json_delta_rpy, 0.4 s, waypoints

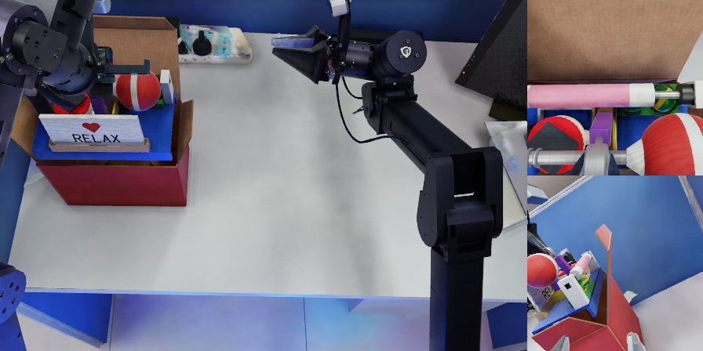R 522 -61 245, 6 99 12, 86 1 -51, 36. L 407 196 309, 46 0 -89, 1 -100 1, 12. Camera 6 4 868, 43 -5 -90, -1 -100 5

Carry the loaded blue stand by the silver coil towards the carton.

{"right": {"position": {"x": 0.0, "y": 0.0, "z": -0.1}, "rotation": {"roll": 0.0, "pitch": -0.1, "yaw": 0.1}, "grip": 0.41}, "left": {"position": {"x": 1.4, "y": 0.3, "z": -50.5}, "rotation": {"roll": 0.7, "pitch": -1.3, "yaw": -0.4}, "grip": 0.00}}
